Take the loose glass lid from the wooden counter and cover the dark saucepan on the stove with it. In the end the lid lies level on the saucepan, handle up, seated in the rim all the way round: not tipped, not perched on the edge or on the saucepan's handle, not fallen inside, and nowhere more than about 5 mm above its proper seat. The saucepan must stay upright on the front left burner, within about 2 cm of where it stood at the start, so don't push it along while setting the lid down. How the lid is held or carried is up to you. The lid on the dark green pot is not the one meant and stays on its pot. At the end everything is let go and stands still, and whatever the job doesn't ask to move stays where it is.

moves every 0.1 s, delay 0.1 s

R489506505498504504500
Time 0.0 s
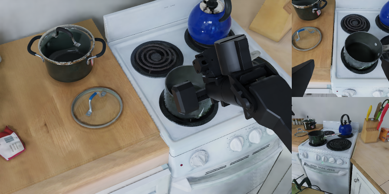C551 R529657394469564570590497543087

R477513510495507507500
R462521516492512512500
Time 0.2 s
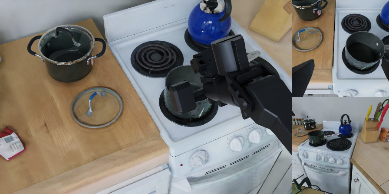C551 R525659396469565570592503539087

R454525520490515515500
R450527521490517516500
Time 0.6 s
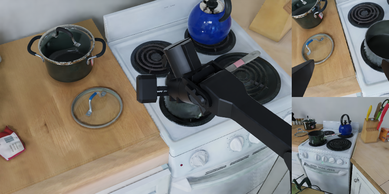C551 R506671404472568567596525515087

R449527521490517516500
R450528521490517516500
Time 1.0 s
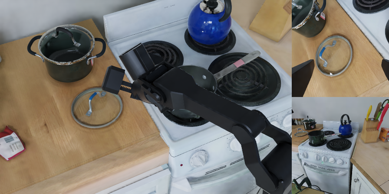C551 R486683412472572564589545488087

R452530521490517516500
R458527520491515515500
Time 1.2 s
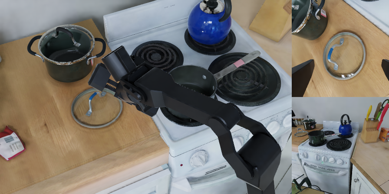C551 R476690416472573562581552475087

R464525518492513513500
R475519514494509509500
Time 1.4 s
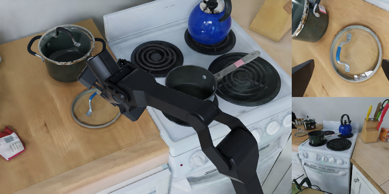C551 R469696420472574561574557464087

R483514511496507506500
R492507505498503503500
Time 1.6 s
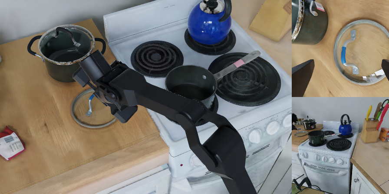C551 R466699422472575560569559459087

R498502502
hold
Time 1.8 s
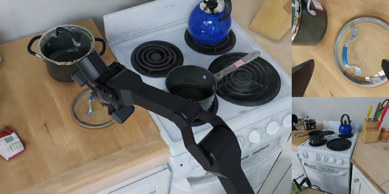C551 R465700422472575560568559458087

hold
hold
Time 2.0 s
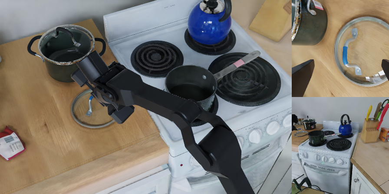C551 R465700422472575560568560458087

hold
R495507507500500500460
R489514514500500500460
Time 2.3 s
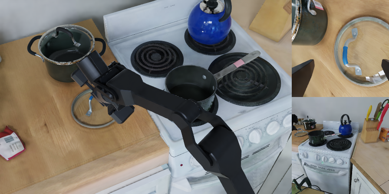C551 R464700423472575560568560458072

R488521518500501500468
R490521518500501501490
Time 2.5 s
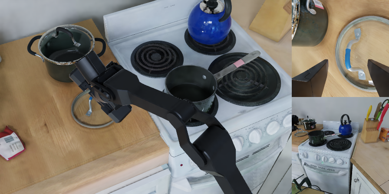C551 R462705427472575560568560458031

R493518514499500501508
R495513510
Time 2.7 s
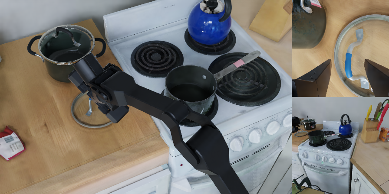C551 R461709429472575560568560457041

R496508506
R497507504
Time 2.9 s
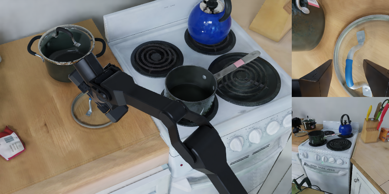C551 R460711431472575559567560457039

R499504502500500500461
R500500501501500500461
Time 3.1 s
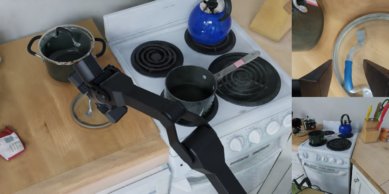C551 R460712431471575559568560457025

R500500500501500500476
R501501500500500499492
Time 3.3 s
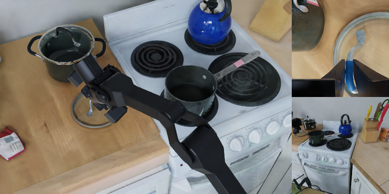C551 R459711431471575560567560457008

R500500500500500500493
R500500500500500500493
